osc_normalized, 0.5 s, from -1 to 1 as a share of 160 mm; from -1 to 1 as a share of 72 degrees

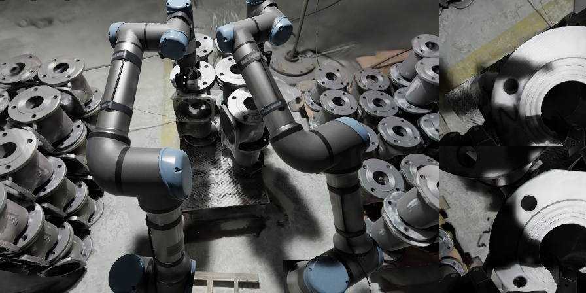R 744 -105 390, 10 -2 -100, 25 97 0, 74. L 651 143 388, 0 0 -100, 91 -43 0, 78. Camera -99 9 1069, 56 2 -83, 1 -100 -1

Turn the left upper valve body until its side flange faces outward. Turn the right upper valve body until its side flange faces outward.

[0.007, 0.001, 0.001, 0.001, -0.001, 0.003, -0.67, -0.002, 0.008, 0.000, 0.000, 0.000, 0.000, -0.77]
